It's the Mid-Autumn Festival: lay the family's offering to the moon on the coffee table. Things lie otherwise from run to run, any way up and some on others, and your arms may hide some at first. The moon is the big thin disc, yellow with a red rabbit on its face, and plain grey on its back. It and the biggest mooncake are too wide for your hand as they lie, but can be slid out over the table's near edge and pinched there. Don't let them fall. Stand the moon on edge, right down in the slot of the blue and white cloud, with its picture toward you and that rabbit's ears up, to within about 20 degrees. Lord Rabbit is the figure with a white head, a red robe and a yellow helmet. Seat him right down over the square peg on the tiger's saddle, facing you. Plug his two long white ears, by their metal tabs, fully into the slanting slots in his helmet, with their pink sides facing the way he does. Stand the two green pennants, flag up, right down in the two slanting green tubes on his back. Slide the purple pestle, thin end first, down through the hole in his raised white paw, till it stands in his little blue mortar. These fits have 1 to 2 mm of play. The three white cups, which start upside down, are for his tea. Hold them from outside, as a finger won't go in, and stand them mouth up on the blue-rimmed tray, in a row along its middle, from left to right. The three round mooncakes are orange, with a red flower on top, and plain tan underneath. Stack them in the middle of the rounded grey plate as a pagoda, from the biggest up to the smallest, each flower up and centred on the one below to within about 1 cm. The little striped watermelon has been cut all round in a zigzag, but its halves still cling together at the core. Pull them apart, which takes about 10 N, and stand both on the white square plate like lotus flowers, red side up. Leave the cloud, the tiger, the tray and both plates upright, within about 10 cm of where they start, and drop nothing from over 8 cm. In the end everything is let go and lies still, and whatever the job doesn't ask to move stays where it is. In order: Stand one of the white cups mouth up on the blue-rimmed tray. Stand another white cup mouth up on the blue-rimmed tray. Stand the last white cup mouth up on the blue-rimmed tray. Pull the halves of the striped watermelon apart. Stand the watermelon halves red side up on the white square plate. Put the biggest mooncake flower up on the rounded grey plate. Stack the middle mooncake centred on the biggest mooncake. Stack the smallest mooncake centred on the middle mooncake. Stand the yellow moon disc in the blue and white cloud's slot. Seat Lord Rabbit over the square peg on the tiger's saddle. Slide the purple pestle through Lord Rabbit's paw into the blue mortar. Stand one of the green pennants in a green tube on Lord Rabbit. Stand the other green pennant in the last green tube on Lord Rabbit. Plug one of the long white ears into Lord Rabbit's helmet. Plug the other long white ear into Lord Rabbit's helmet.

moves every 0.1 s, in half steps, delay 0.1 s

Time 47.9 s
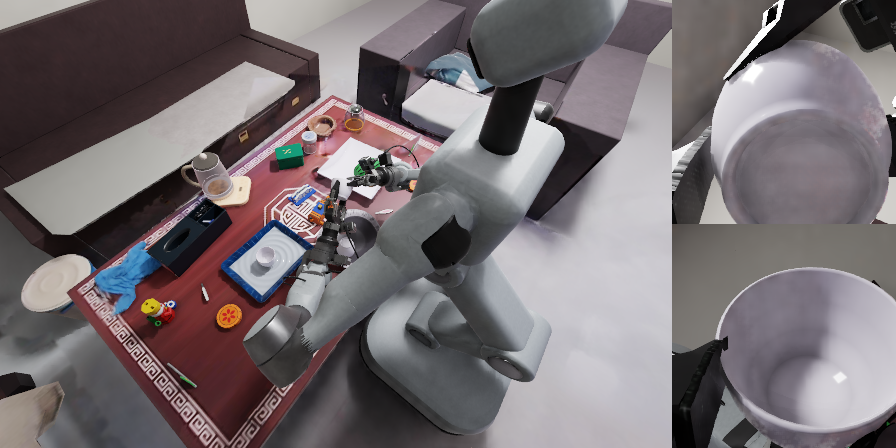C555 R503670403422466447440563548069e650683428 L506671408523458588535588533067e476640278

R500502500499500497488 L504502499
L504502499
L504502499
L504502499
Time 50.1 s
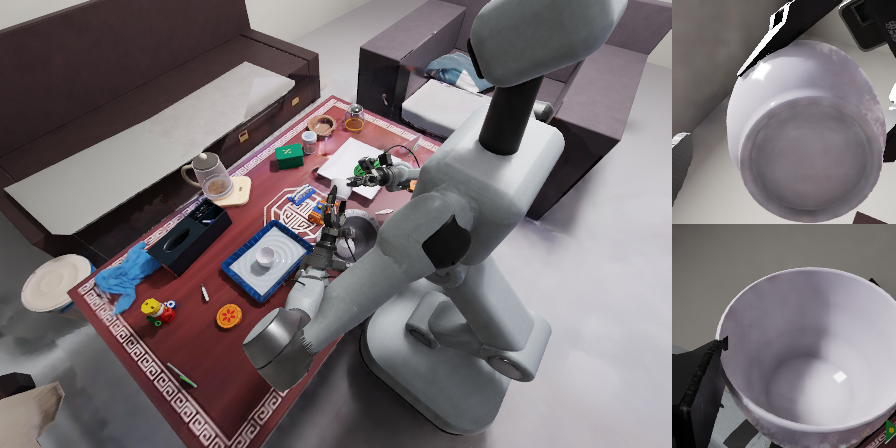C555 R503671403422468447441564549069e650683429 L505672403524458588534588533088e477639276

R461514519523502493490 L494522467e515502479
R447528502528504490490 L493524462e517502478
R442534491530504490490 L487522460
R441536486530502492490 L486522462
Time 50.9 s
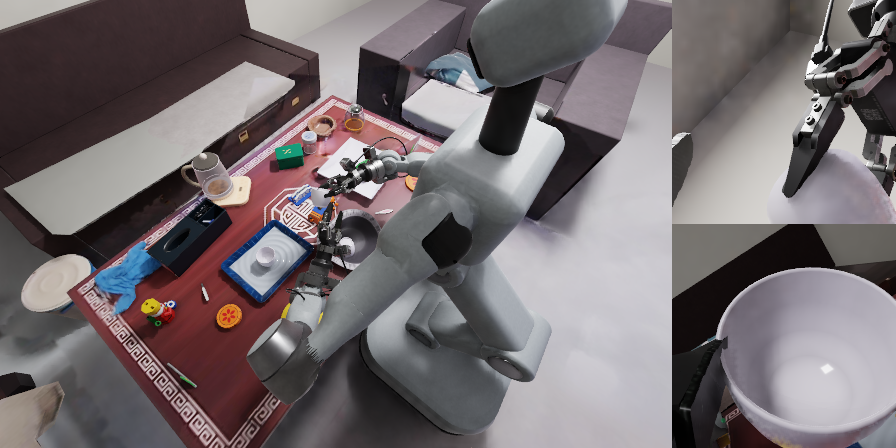C555 R484684403417499444451548573069e637685436 L502678392524458588534588532088e480639271

R457536491519502493490e461512496 Le512508489
R450546491523504493490
R454544492521504492490
R455544490521502492490
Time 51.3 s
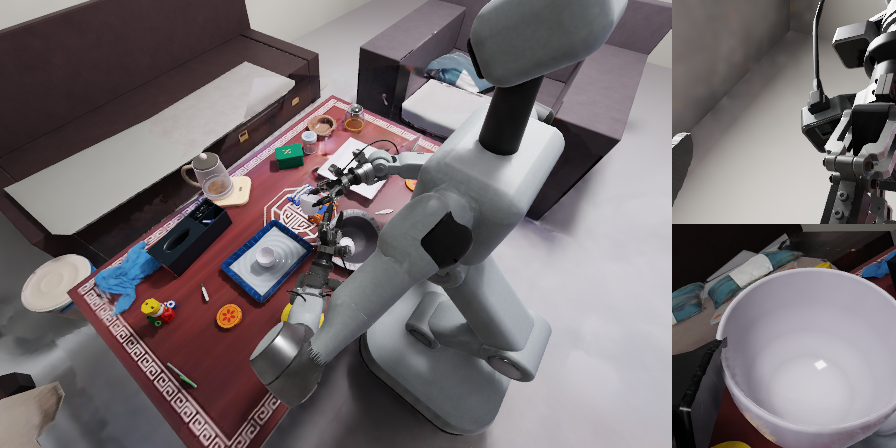C555 R475692401416512447455539580069e629687437 L503678392524458588535588532088e481639270

R452552492523502493490
R452552492521502492490
R455556490521504492490
R455558490523504493490 Le511506491
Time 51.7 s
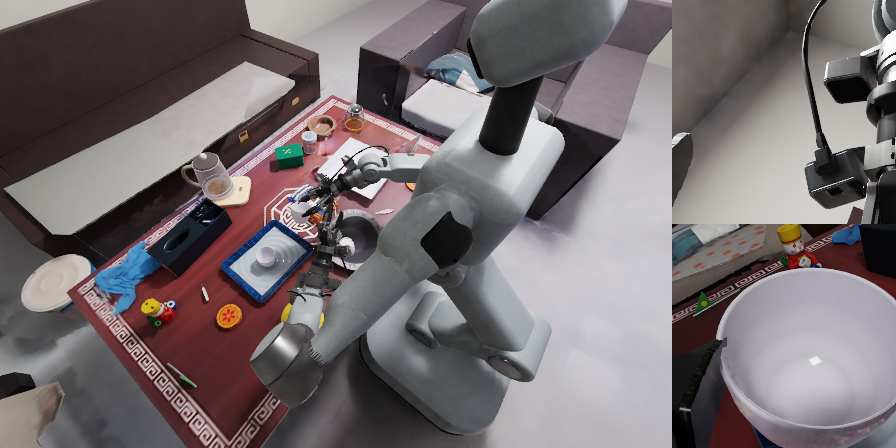C555 R466703400416525452458527587069e620688438 L503678392524459588535588532088e481639270

R455560488521502492490 Le512506489
R455558490521502492490
R456560493521502492490
R457560491519502491490
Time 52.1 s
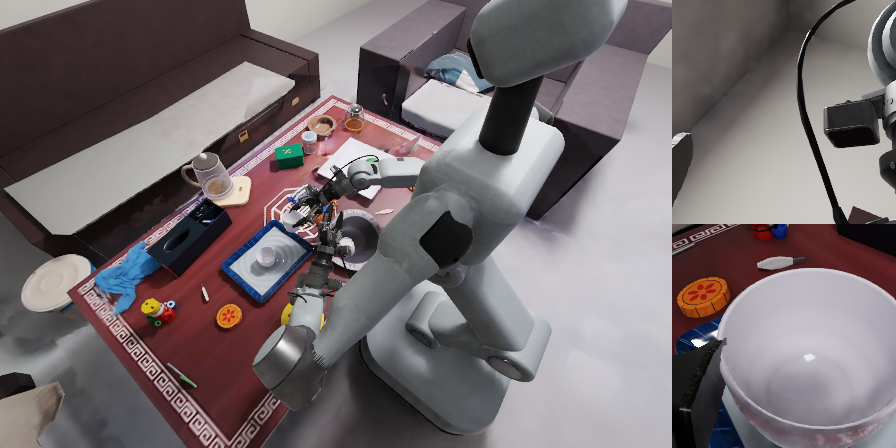C555 R457716398417537458461515591069e611688437 L503678392524459588535588532088e482640269

R474538496512502495490
R476538495512502495490
R470550497516502495490
R468548490514500494490
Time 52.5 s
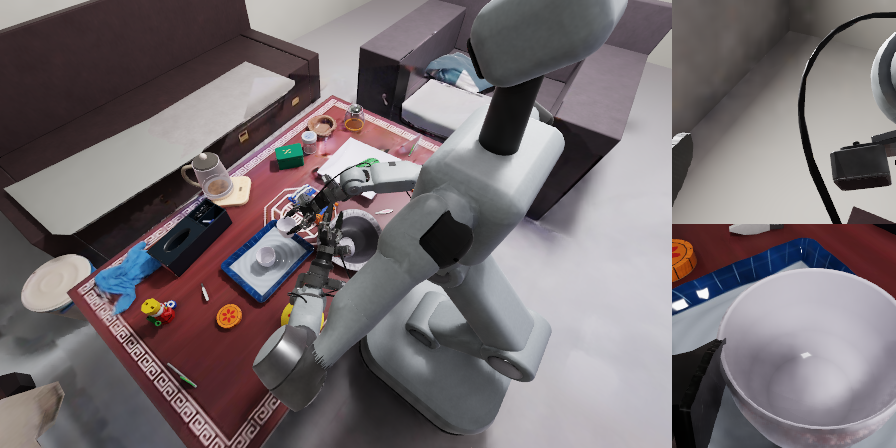C555 R451725397418545464463507593069e605688436 L503678392524459588535588532088e483640269

R476538497511502497490e468492509 Le511506493
R485534502507502498490e479490512 Le511506491
R492532500505500497490
R491526501
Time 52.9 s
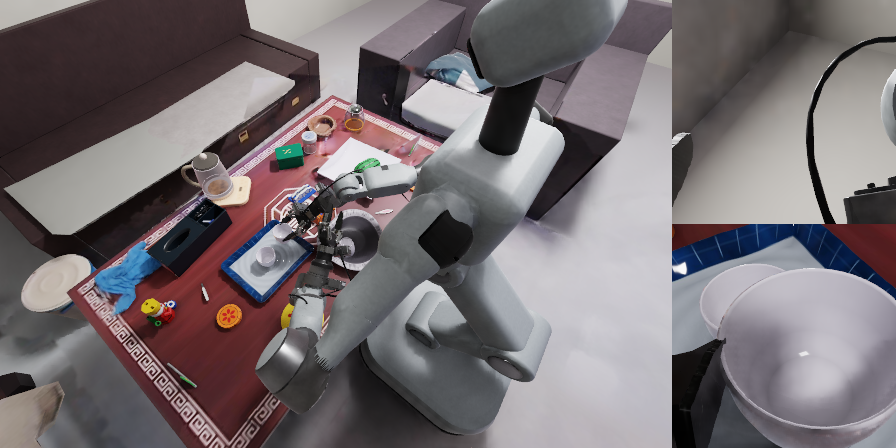C555 R448732397419549467464503593069e599688437 L503678392524459588535588532088e484641268

R490518497504500499490
R492516500
R494512500e490492514
R493510502e489490515
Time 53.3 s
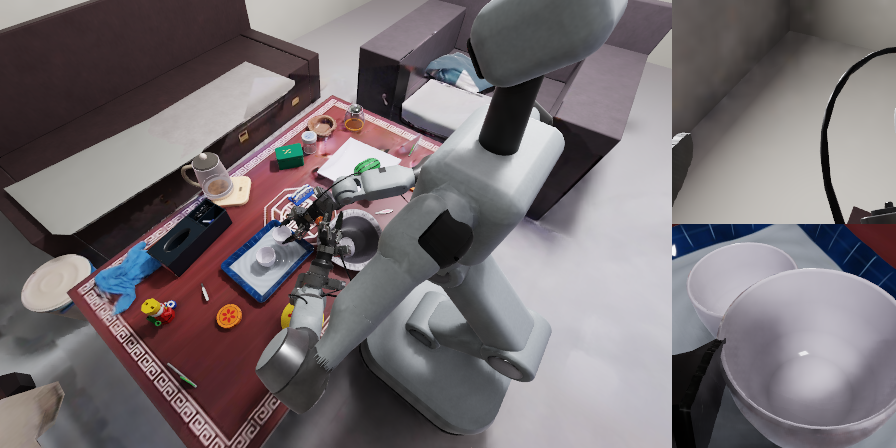C555 R447735396419549467464502593069e598687437 L503678392524459588535588532088e484641268

R495512503504500499490
R495514503
R496510501
R496504501 Le509506492
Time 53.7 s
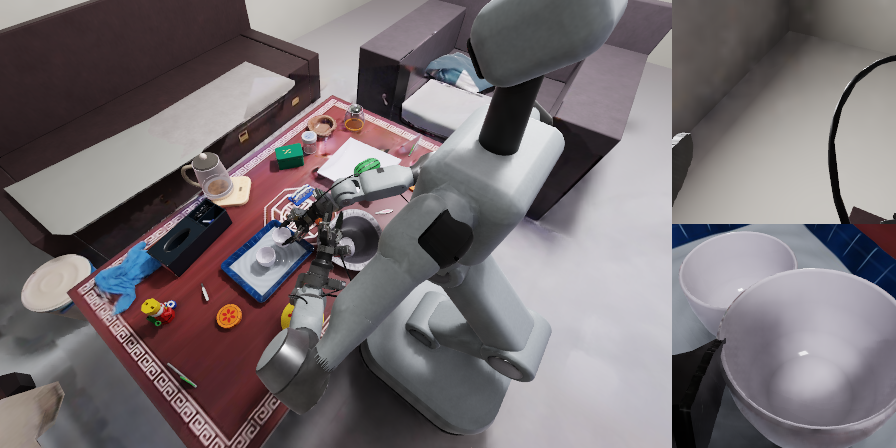C555 R447738396420550468464501593069e596687438 L503678392524459588535588532088e484641268

Le509504492
R496498499e495496509
Re495496509
hold
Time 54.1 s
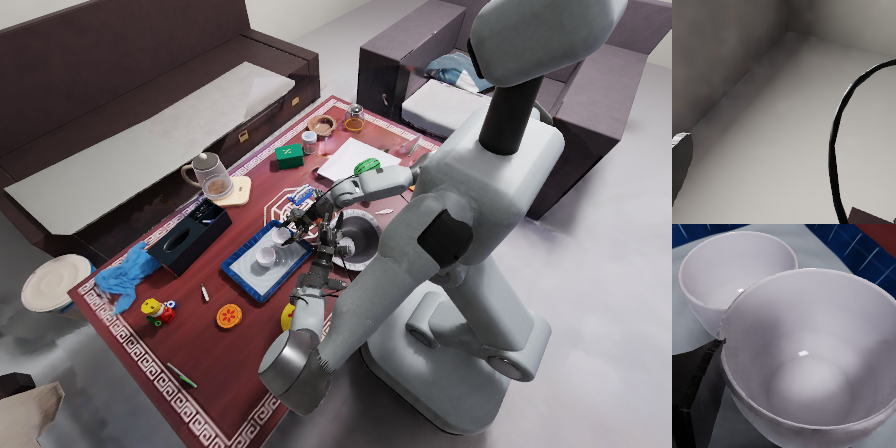C555 R446737396419550468463501593069e596686438 L503678392524459588535588532088e485642267

R501502504
hold
hold
hold
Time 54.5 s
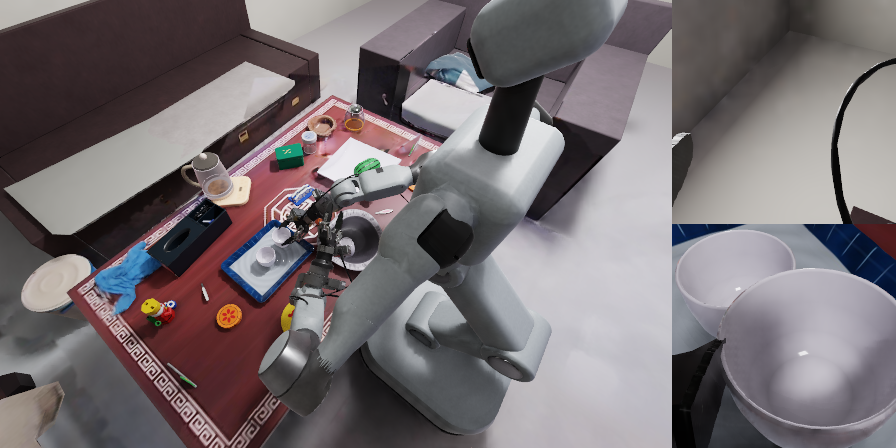C555 R446738396419550468464500593069e596686439 L503678392524459588535588532088e485642267

hold
R500504500
R500510500
R501512498
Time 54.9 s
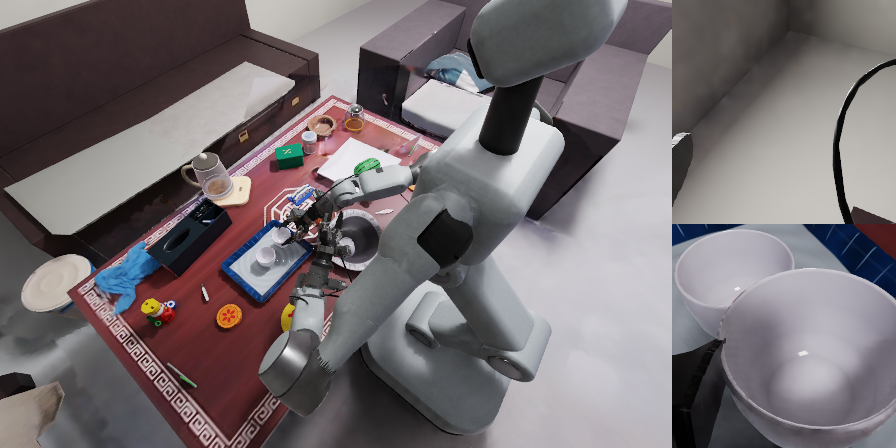C555 R446739397419550469464500593069e596686439 L503678392524459588535588532088e485642267

R501512496
R499510496
R501512496e495494509
R501512496e495494511
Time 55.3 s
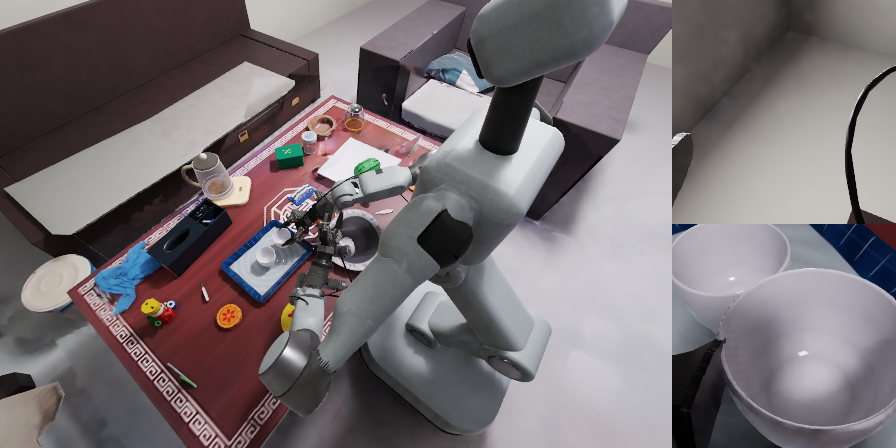C555 R446741396419550468464501593069e595686439 L503678392524459588535588532088e485642267

R501514498
R500514500
R501512498
R501510496
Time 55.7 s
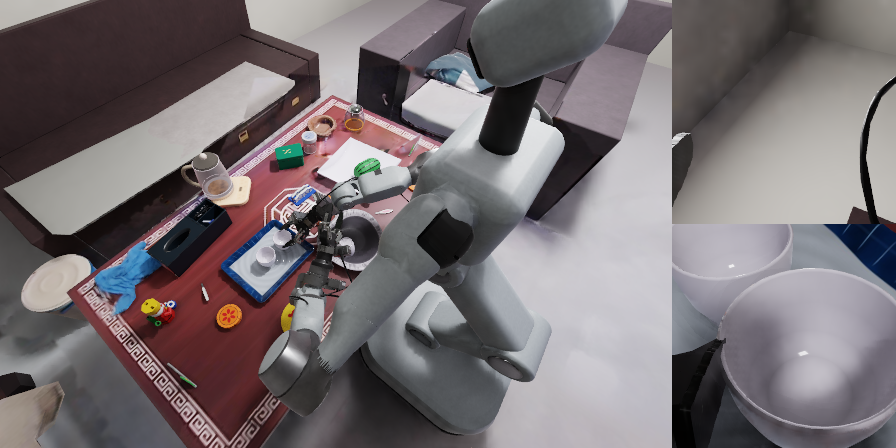C555 R446743397419550469464500593069e595685440 L503678392524459588535588532088e485642267

R501510496
R501510496e493494508
R499508496e492492512
R500506500
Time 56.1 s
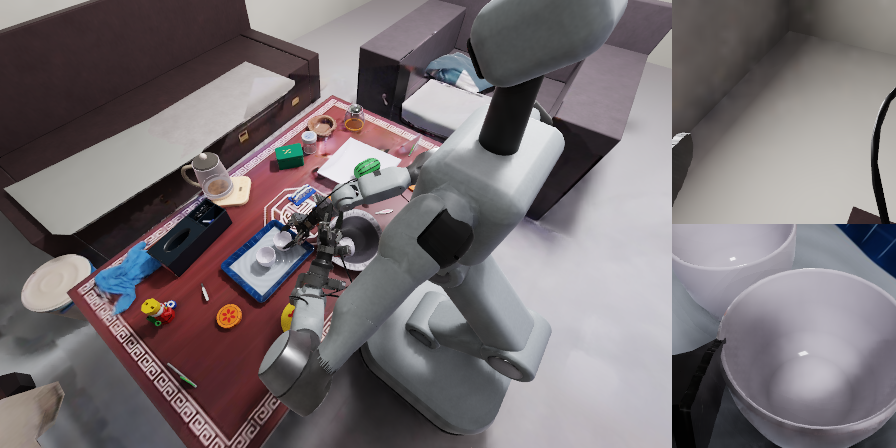C555 R446745396419550468464501593069e594685440 L503678392524459588535588532088e485642267

R500506500
R500506500
R500506500
R499506496
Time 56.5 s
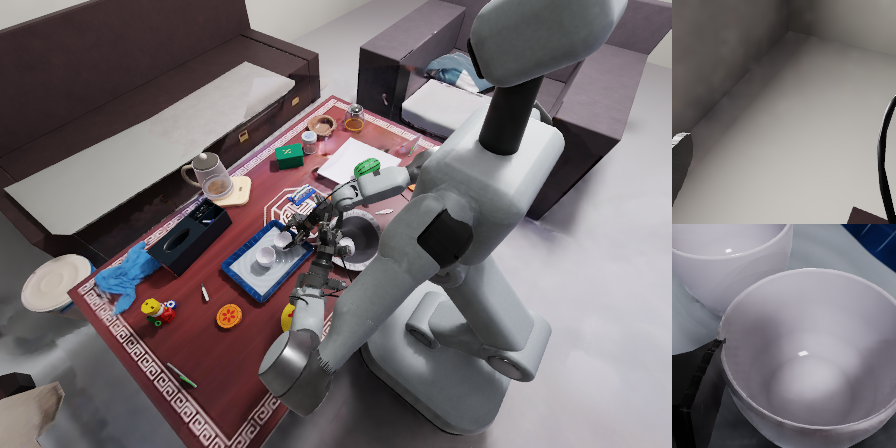C555 R446746397419550469464500593069e593684441 L503678392524459588535588532088e485642267

R501506496
R503508497e495494511
R503510497e494492513
R504510499
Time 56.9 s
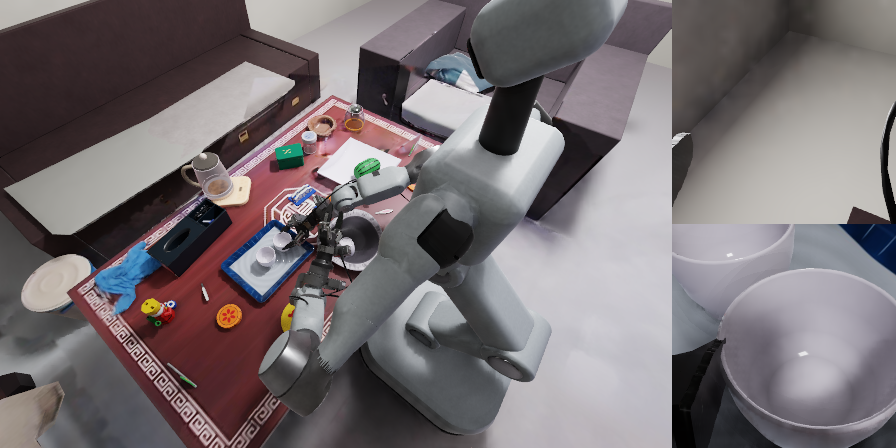C555 R446746396419549468464500593069e593684441 L503678392524459588535588532088e485642267

R504510501
R504510501
R500500500500500500490
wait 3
R500500500500500500514
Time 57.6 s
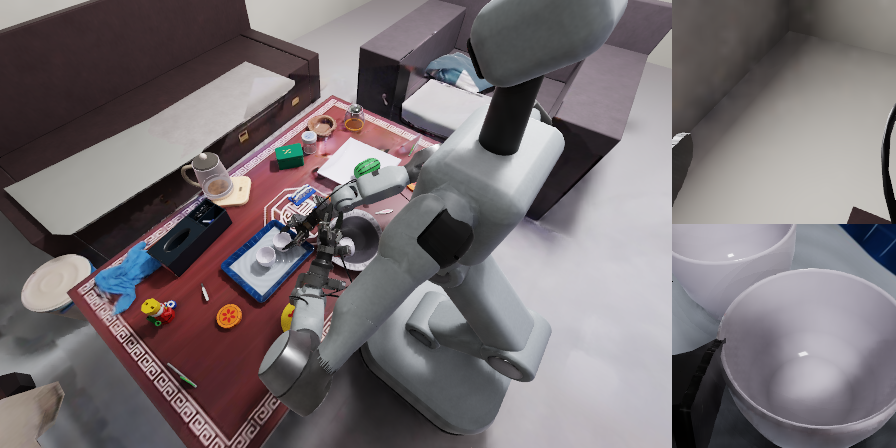C555 R446746396419549468464500593069e592684442 L503678392524459588535588532088e485642267

R500500500500500500514
R500500500500500500512
hold
hold
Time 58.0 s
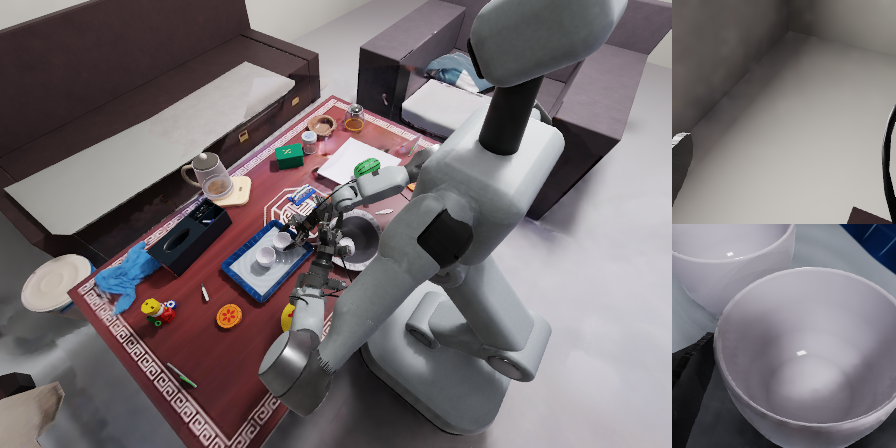C555 R446746396419549468464500593083e593683442 L503678392524459588535588532088e485642267

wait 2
R513492504
R526484510
R540470514
R543456515
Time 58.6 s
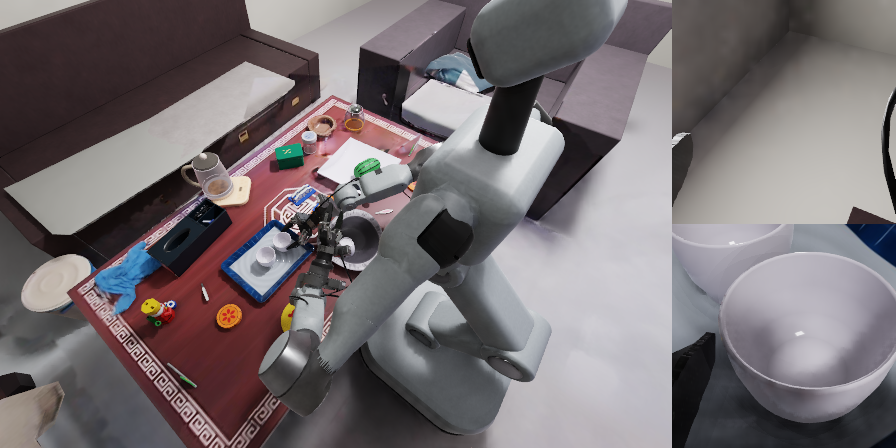C555 R451744398419550469464500593083e598683445 L503678392524459588535588532088e485642267

R547442517
R552432516
R529452507
R505476497
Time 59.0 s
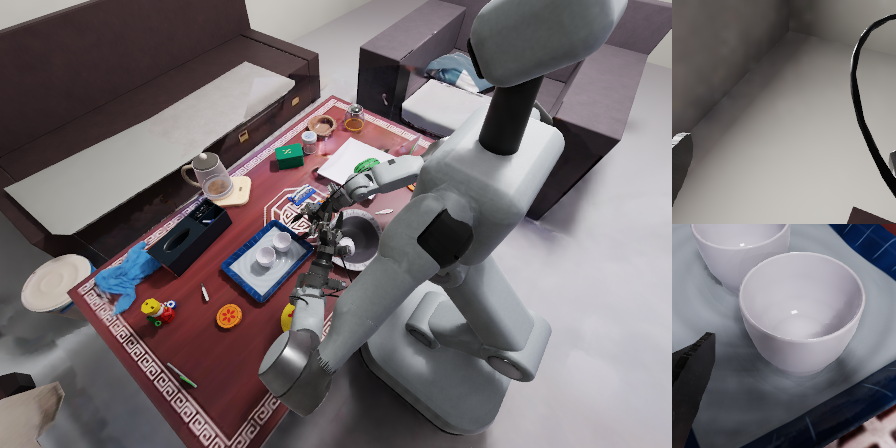C555 R460735402419550469464500593083e607681451 L503678392524459588535588532088e485642267

R497492495
R499496497
R499496497
R499496497
R499496497
hold
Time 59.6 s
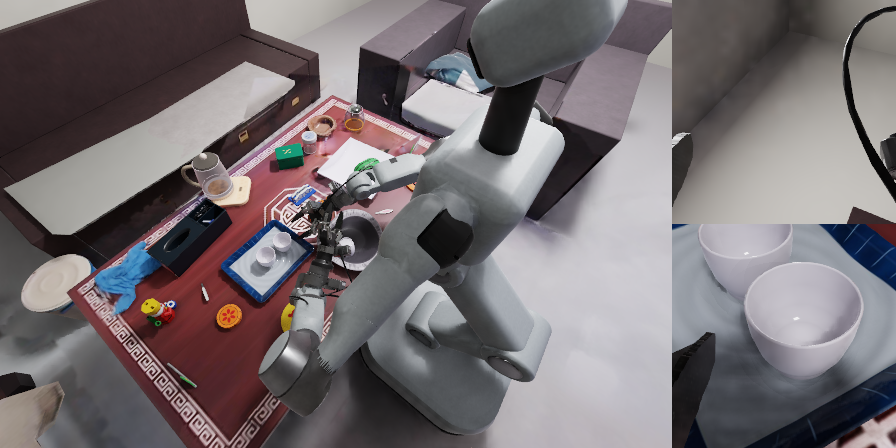C555 R460734402419549468464500593083e608680451 L503678392524459588535588532088e485642267

hold
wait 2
R527500500501500496500
R555502498502500494500
R572502497502502492507
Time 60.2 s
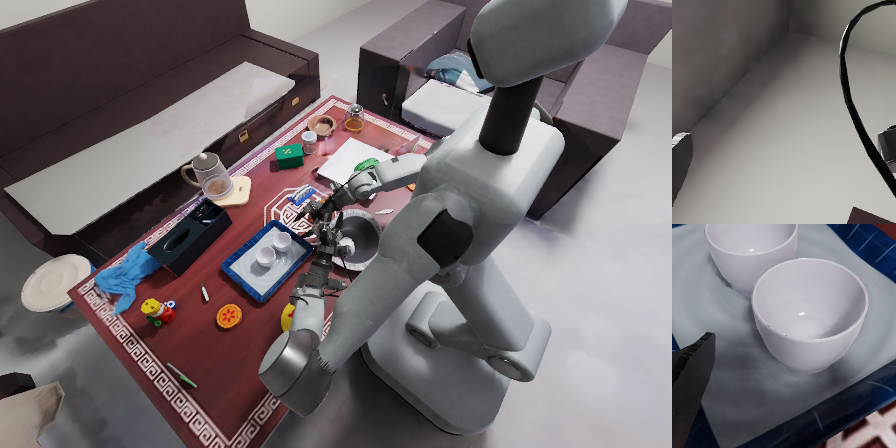C555 R465734402420551469464500593083e612680452 L503678392524459588535588532088e485642267

R573500493502502492507
R553496491501500496505
R554498496501500496505
R564500497504500493500
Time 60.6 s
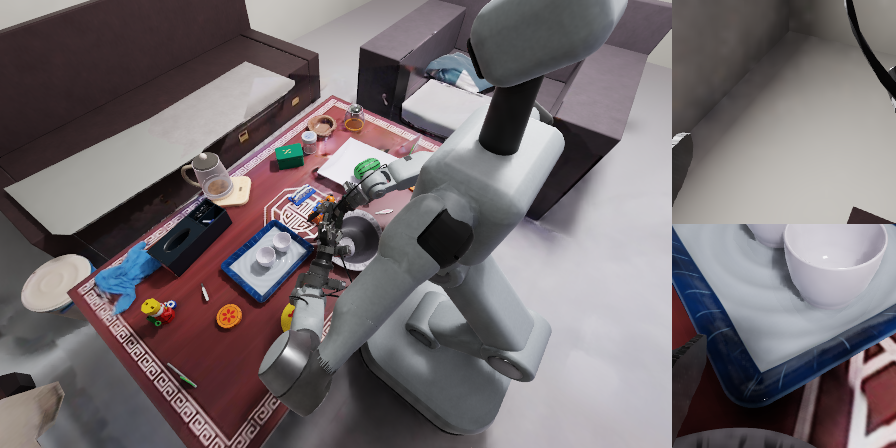C555 R478734401422555471465500594090e622678454 L503678392524459588535588532088e485642267

R562500496502500492500
R561496492502500494506
R568500496502500494505
R564500495502500494500
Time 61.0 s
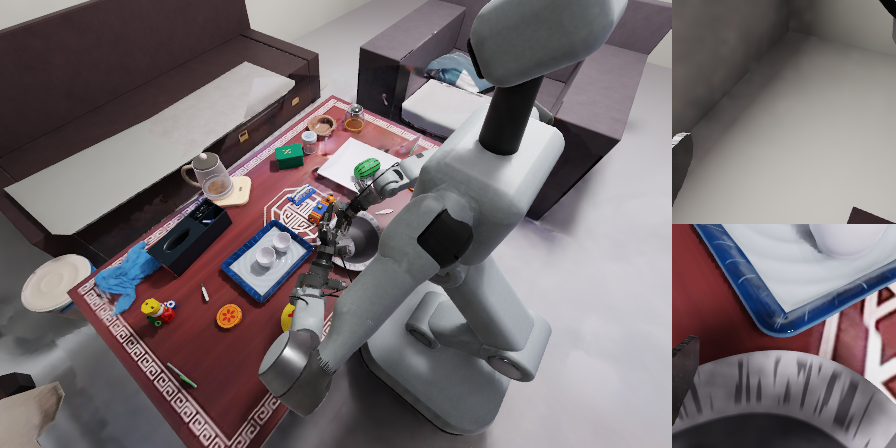C555 R491735401425560472465500594097e632674456 L503678392524459588535588532088e485642267

R566500495502500492500
R571498493502500492500
R566500495504500493500
R567500492502500494500
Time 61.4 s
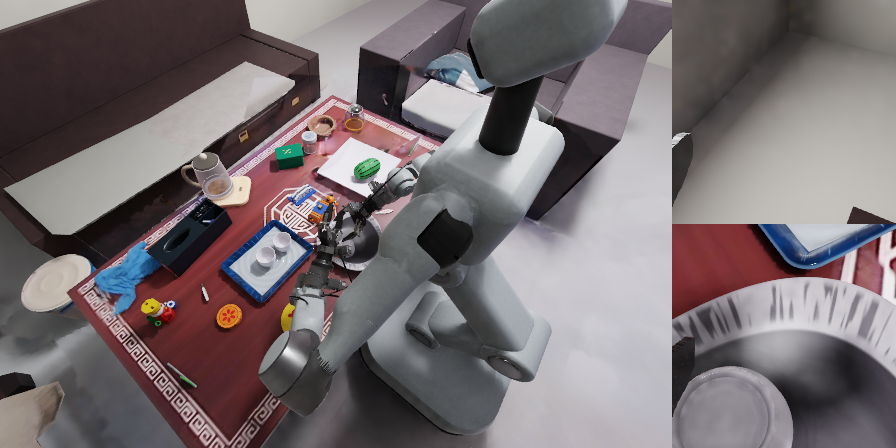C555 R504735401428564474466500594097e641669457 L503678392524459588535588532088e485642267

R567500492502500494500
R565502493502500492500
R540500493
R531500495
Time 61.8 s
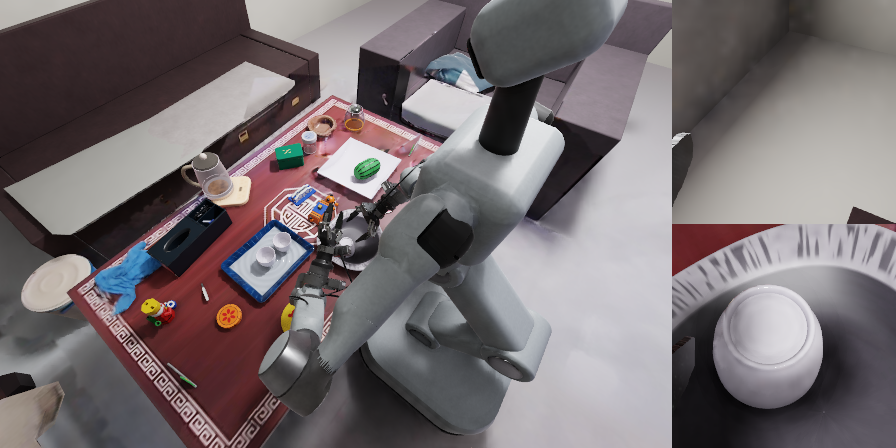C555 R516735400430568475467500594097e649664459 L503678392524459588535588532088e485642267

R532500497501500496500
R534502498
R526500496
R524502497501500498500e504480514
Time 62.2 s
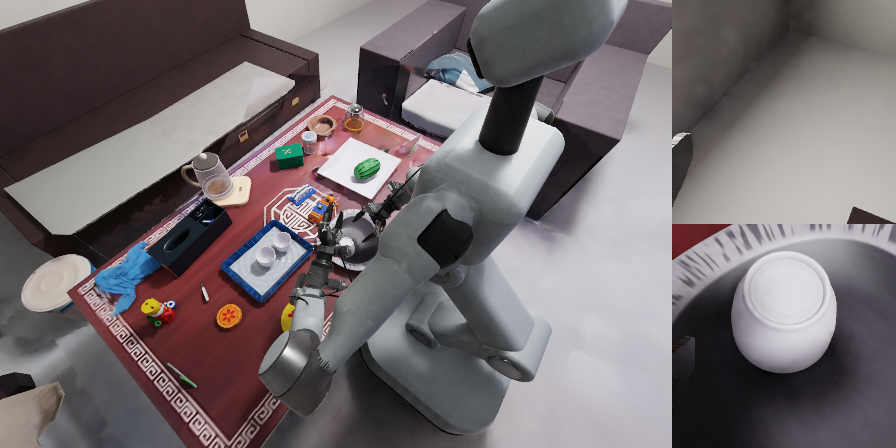C555 R521735399432569476467500594097e652660460 L503678392524459588535588532088e485642267

R520502498e500484515
R513498498
R511500499501500498500
R513500500
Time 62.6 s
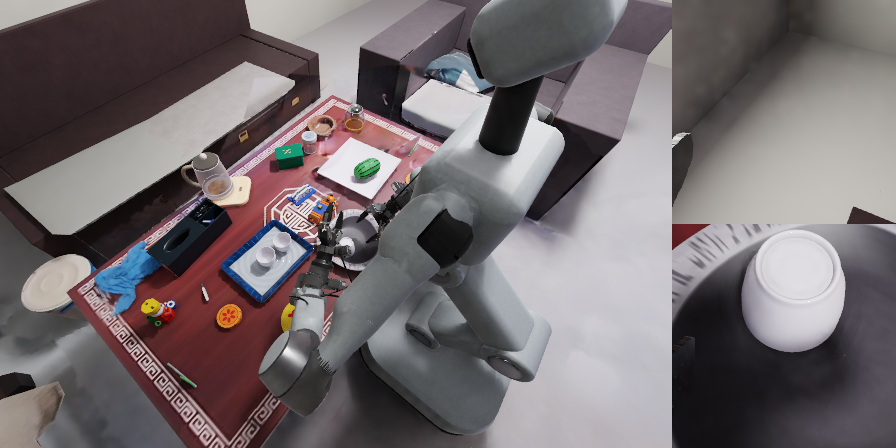C555 R524735399432570476467500594097e653658461 L503678392524459588535588532088e485642267

R515502498
R513502500
R507500498
Re493496508
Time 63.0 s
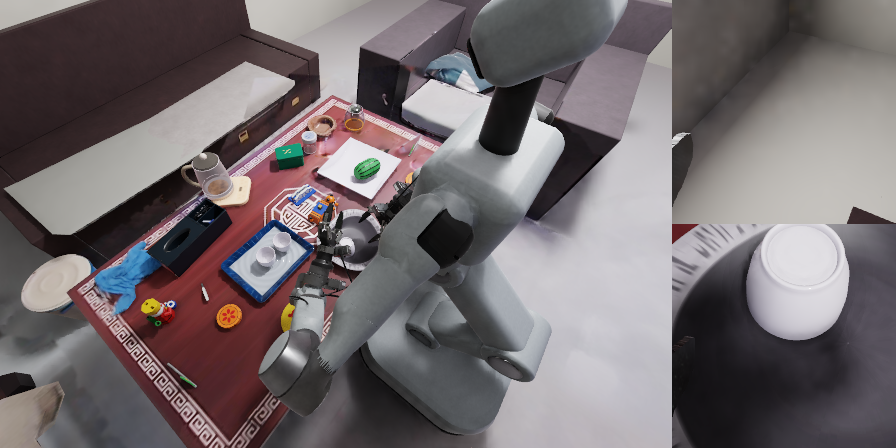C555 R526735399433570476467500594097e654657461 L503678392524459588535588532088e485642267

Re493496508
hold
hold
hold
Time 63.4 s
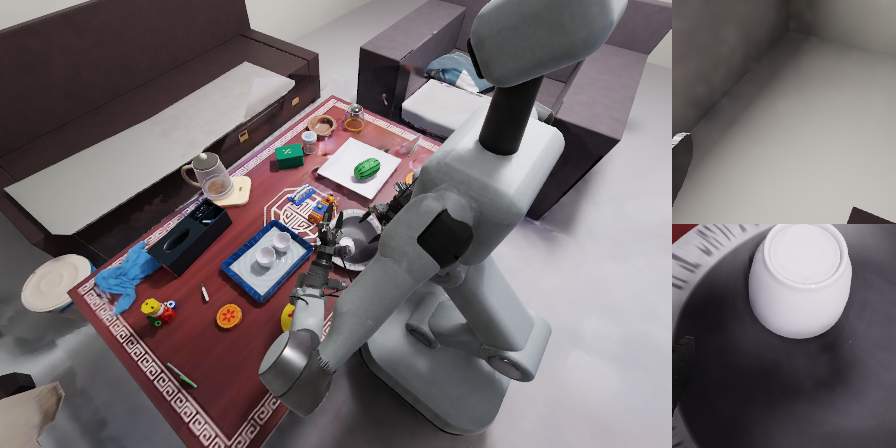C555 R526735399433570476467500594097e652658461 L503678392524459588535588532088e485642267

R479520494496500499500
R460540486492500498500
R453554483492500498500
R458552487494500498500
R465542491496502499500
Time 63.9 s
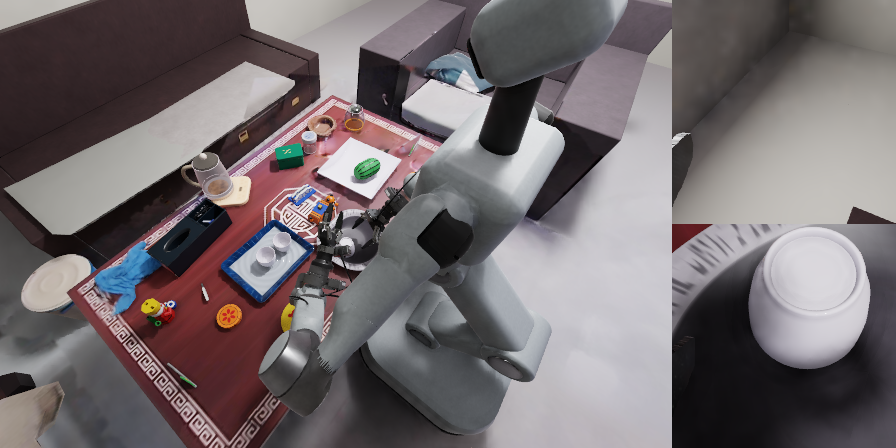C555 R518743395433569472467506594097e647665459 L503678392524459588535588532088e485642267

R473534494
R478528491498500499500
R481524492
R484522497
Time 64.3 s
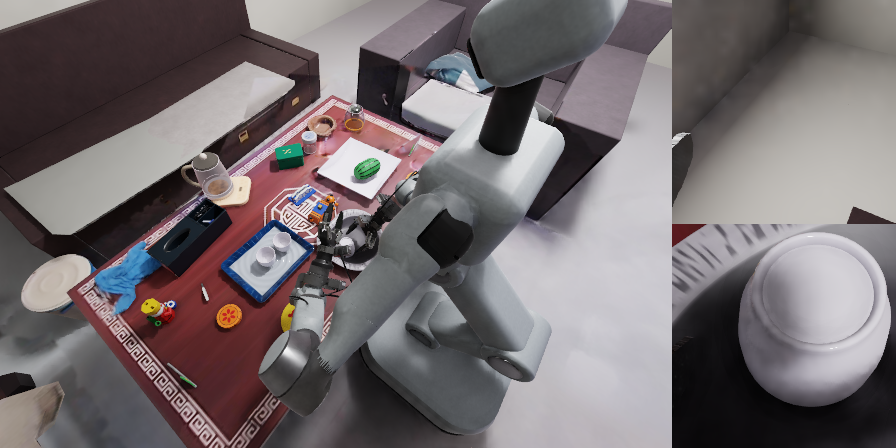C555 R513748394433569472467507594097e642670457 L503678392524459588535588532088e485642267

R489516496
R490512497
R493510496
R493510496e484502505
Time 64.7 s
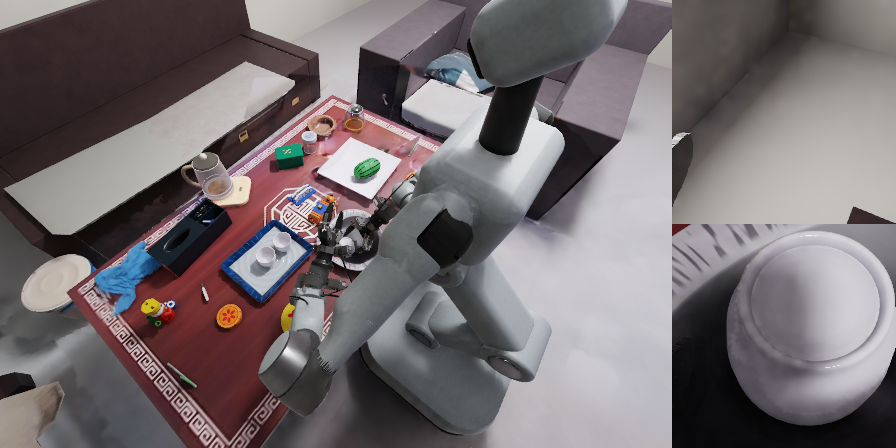C555 R511751393433569472467507594097e639672456 L503678392524459588535588532088e485642267

R493510496e483500507
R490510497
R493510496
R496506499498500499460
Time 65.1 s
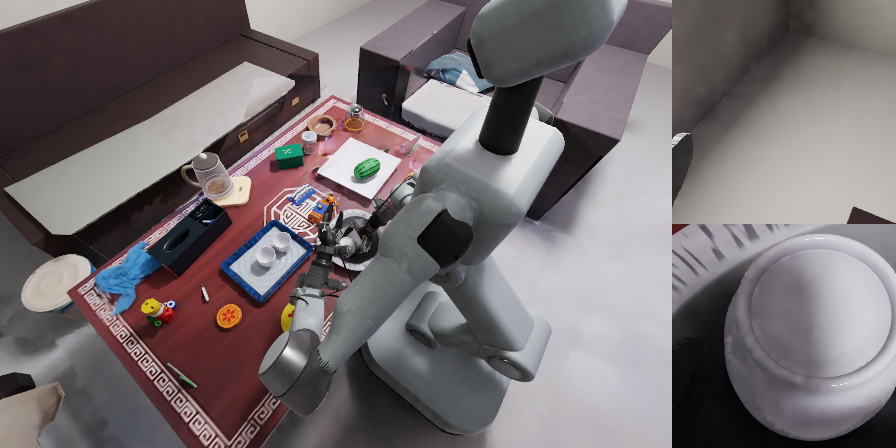C555 R509752392433569472467507594097e637672456 L503678392524459588535588532088e485642267

R498504499498500499460
R499502502500500500470
R499502502500500500489
R499502502500500500490
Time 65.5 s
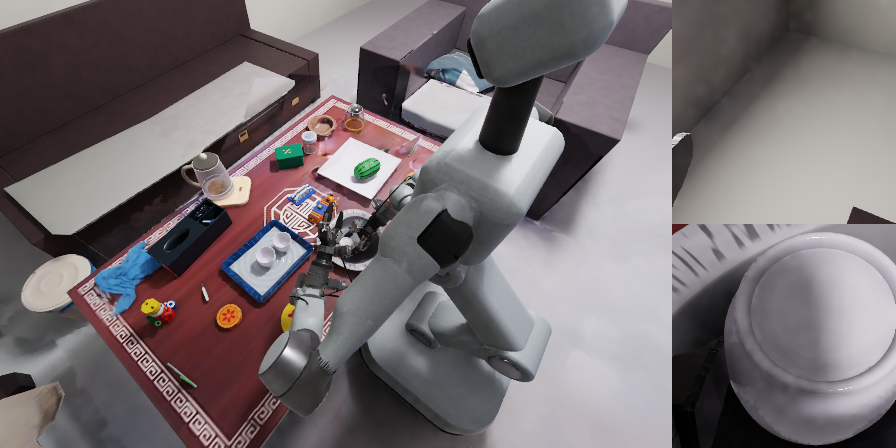C555 R509753392433568471467508594068e637672456 L503678392524459588535588532088e485642267

R499502502500500500490
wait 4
R500482500 L504508499497498497500
R500464500 L509516499495498496500
R499438502491500503490 L513520498493500496500
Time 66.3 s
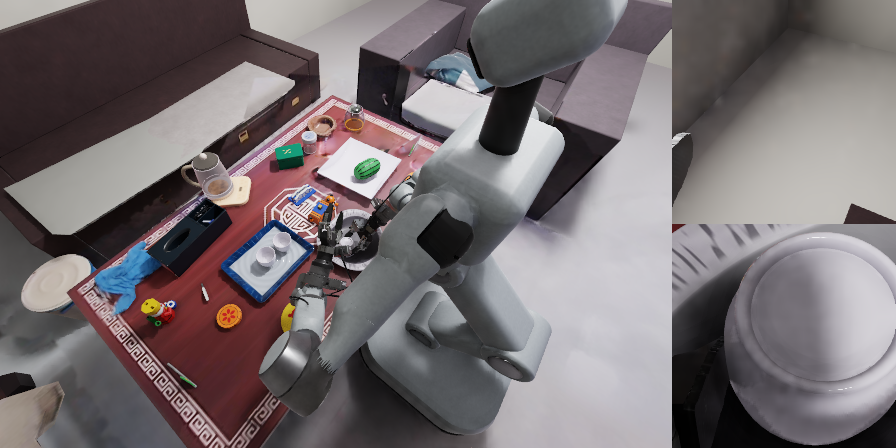C555 R510751392434569471467508594068e638671457 L503680392523460589535588531088e485642267

R498424506482500505490 L511520497493500496500
R499434516475500507490 L511518497493498496500
R499442516468500509490 L513520498493498496500
R505456525466500508490 L514522496493498496506
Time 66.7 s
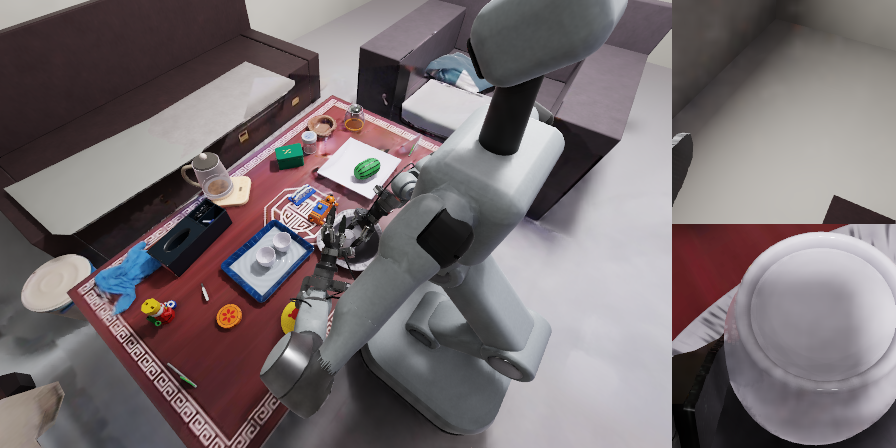C555 R511737393432560458466525590068e642666461 L506683392521464591538589527088e486642266

R504460526464500508490 L513522498491498495506
R506462527465500506490 L515522498491500495506
R506462527467500506490 L514522496493500496500e514506490
R507462525467500506490 L514524496491498495500e514506490
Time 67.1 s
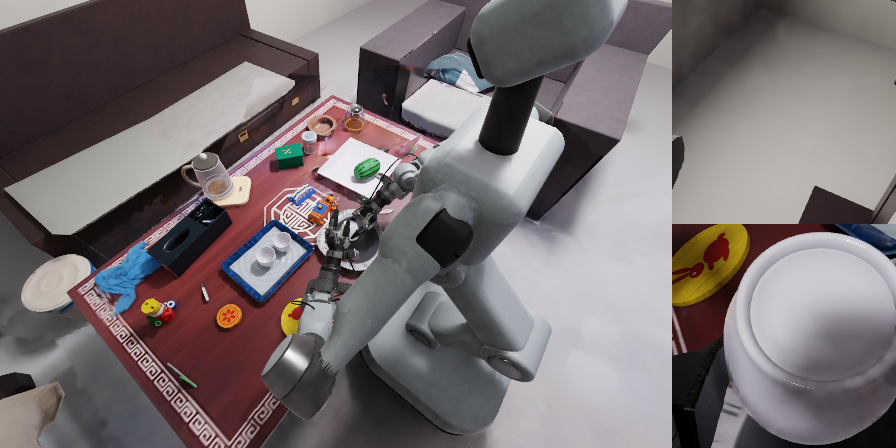C555 R512728396430542443463547580067e646661462 L508688391520468593540589522095e487642266

R507462525465502506490e514504490 L513524498491498495500
R505462525465502506490e510508486 L513522498491498495500
R505462525465500506490 L514526496491498495500
R506460523464500508490 L518526497492498493500
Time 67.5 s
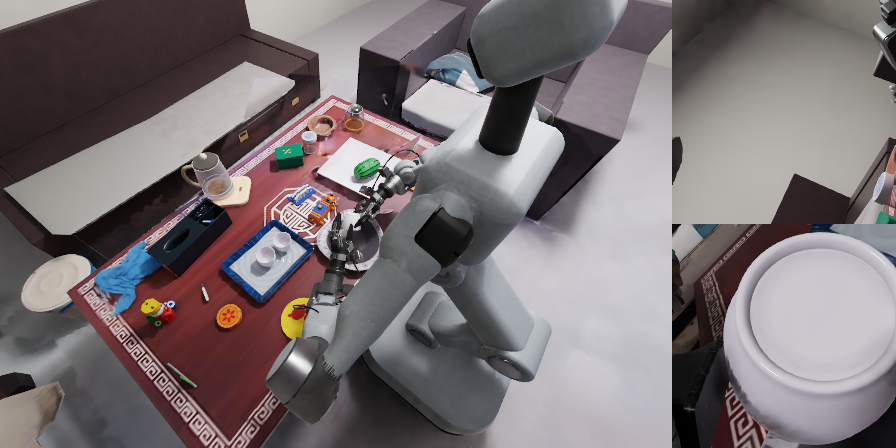C555 R514719400429522433460566564067e648662461 L511693391517474595543589517095e488643264

R505462525464502508490 L516526496492498493500
R506464521463500505490 L518526497491500495505
R506462521463500505490 L516528496489498495505
R504466520467500505490 L515524498491498495500
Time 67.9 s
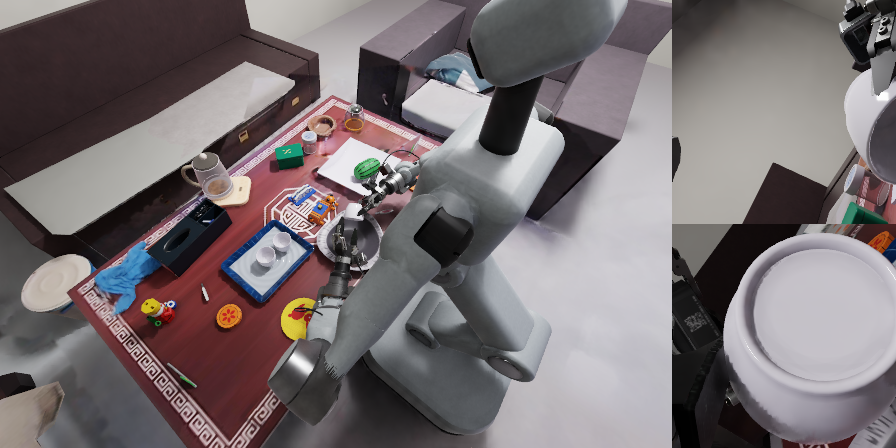C555 R516711403428502430457577546067e647664460 L513698391515479596546588512098e489644264

R504472516474500504490 L516520496493500496500
R503476511478500504490e497520482 L511516499495500496500
R502488507487500502490e500514485 L506510500
R500488506489500503490 L506508500497498497500
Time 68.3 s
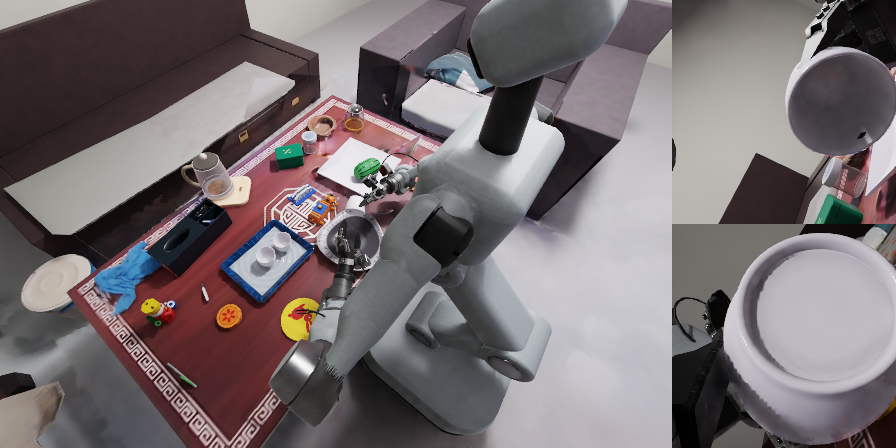C555 R517705406429486431454583531067e646667457 L516701391515482597548587508100e490644264

R502484507489500503490 L505510497
R501486504489500501490 L508510496496500499500
R501488504491500501490 L504508499
R501486504491500503490 L504508499496500499500
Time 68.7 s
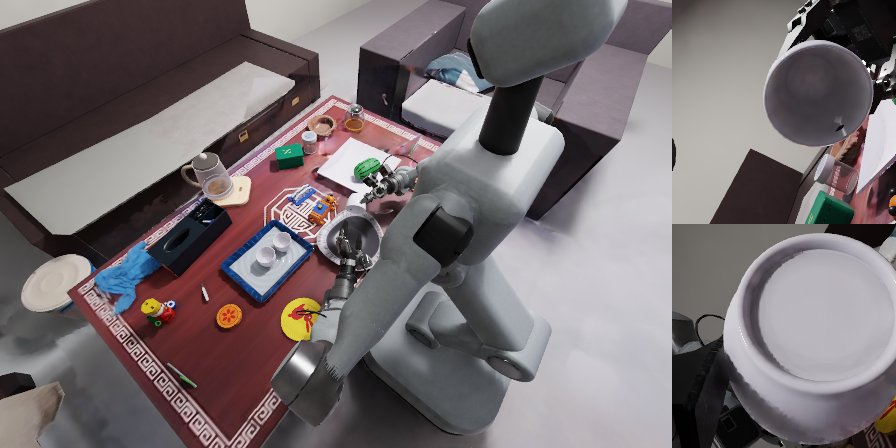C555 R517703407429480432453585525067e645668456 L516703391514484598549587507100e490644264

R501486504489500503490 L505508497
R501488504489500501490 L505508497497498497500
R501492503494500500490 L503506499
R500496500 L504502499
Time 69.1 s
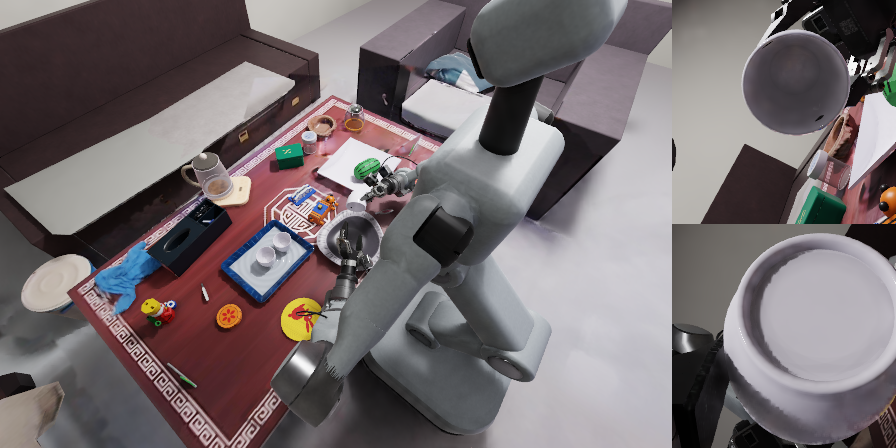C555 R518701408429476434452586519067e645669455 L517705390513486598550586506100e490644264

hold
R500496500
R500496500
R500496500
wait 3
L502496526
L506490554
L506480569
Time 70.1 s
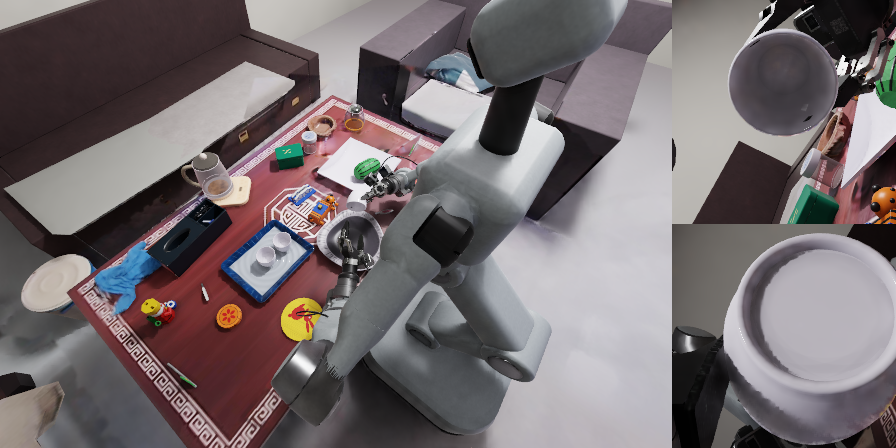C555 R518700408429475434452586519067e645669455 L518705395513488598551586504100e490646265

L502480561
L500484546
L501488538
L500490534
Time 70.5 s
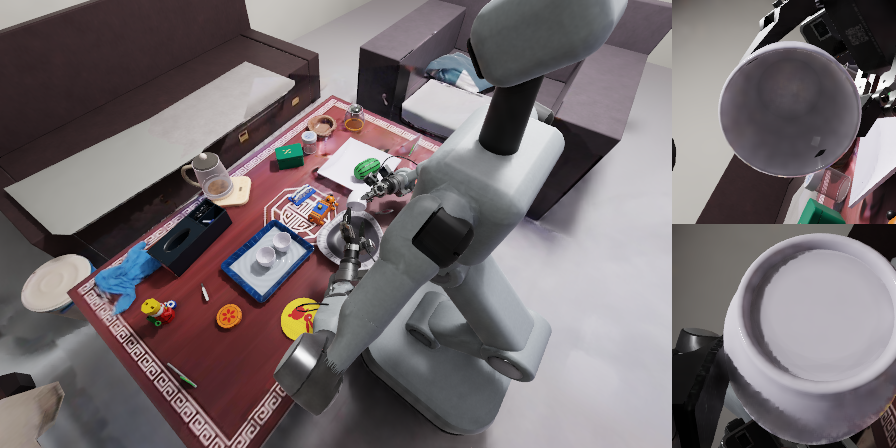C555 R518700408429475434452586519067e645669455 L520703405513487598551586505100e490651268

L499490529
L499492523
L499494516
L498494514
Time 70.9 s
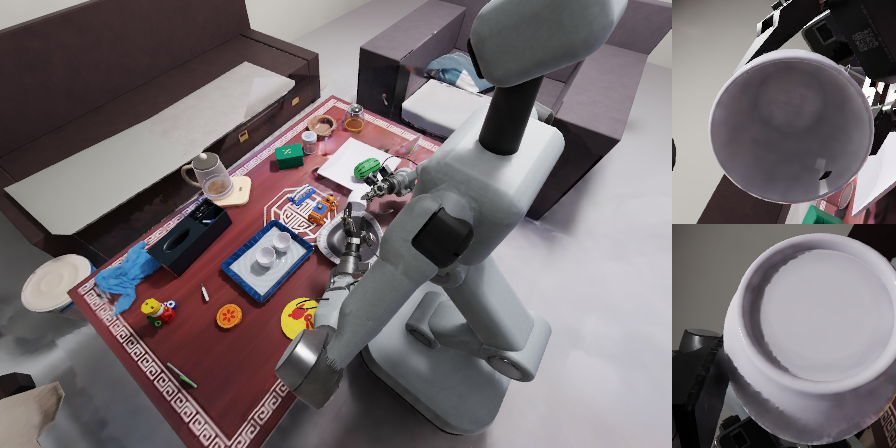C555 R518700408429475434452586519067e645669455 L520702410513487598551586505100e490653270

L495494515
L497494516
L498494514
L498494514
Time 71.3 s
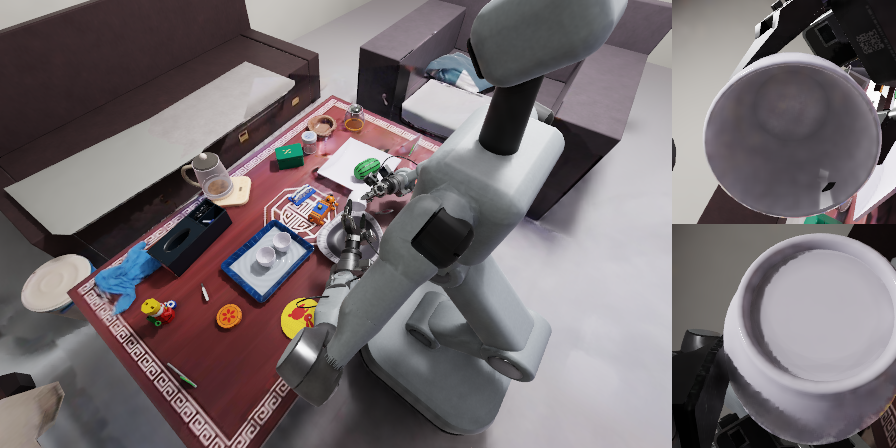C555 R518700408429475434452586519067e645669455 L521702412513487598551586505100e490654271

L497494510501500503460
L496494505501500503460e508504496
L495496503502500501467e508504496
L497498501500502500486
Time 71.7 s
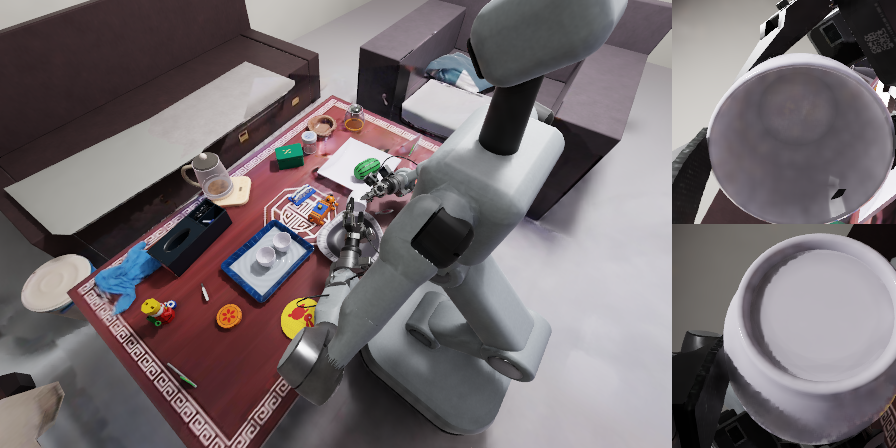C555 R518701409429475434452586519067e645669455 L520701413513486598550587505070e490655271

L500500500500502500487
L500500500500500500487
L500500500500500500487
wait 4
R501500498500500500522
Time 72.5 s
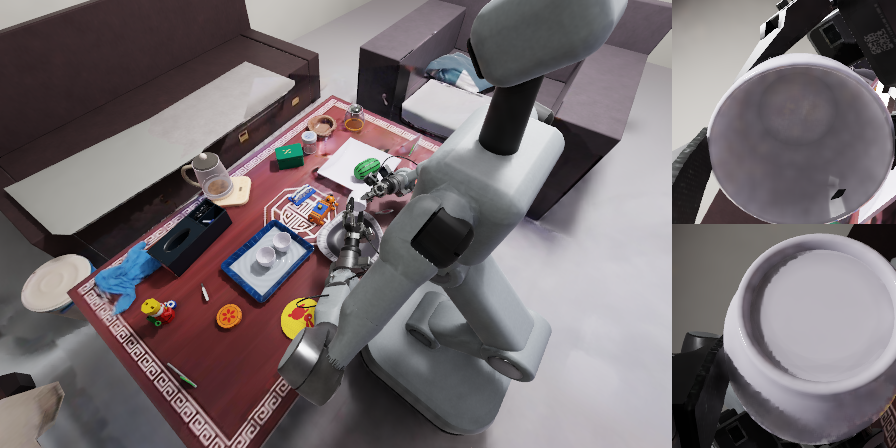C555 R518700409429475434452586519067e645669455 L520701413513486598550587505070e491655271

R501500498500500500522
R498502499500500500517
R499504502
R499504502
